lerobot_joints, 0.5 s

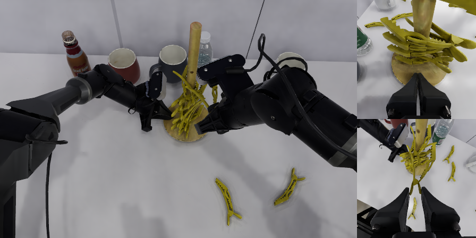R joints 39 86 -80 -8 60 14, 306 -77 220, 41 22 -88, 47 -88 0, 23. L joints -17 131 -94 -54 55 105, 431 29 20, 2 -72 -70, -100 -1 -2, 0. Camera 1 4 695, 53 0 -85, 2 -100 2
{"right_j1.pos": 39.2, "right_j2.pos": 86.0, "right_j3.pos": -80.5, "right_j4.pos": -8.4, "right_j5.pos": 60.0, "right_j6.pos": 13.5, "right_grip.pos": 23, "left_j1.pos": -16.6, "left_j2.pos": 131.0, "left_j3.pos": -93.9, "left_j4.pos": -54.5, "left_j5.pos": 54.5, "left_j6.pos": 104.9, "left_grip.pos": 0}

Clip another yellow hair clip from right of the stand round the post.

{"right_j1.pos": 36.8, "right_j2.pos": 96.8, "right_j3.pos": -92.8, "right_j4.pos": -6.8, "right_j5.pos": 61.0, "right_j6.pos": 10.5, "right_grip.pos": 0, "left_j1.pos": -16.7, "left_j2.pos": 131.5, "left_j3.pos": -93.6, "left_j4.pos": -53.1, "left_j5.pos": 53.9, "left_j6.pos": 104.4, "left_grip.pos": 0}
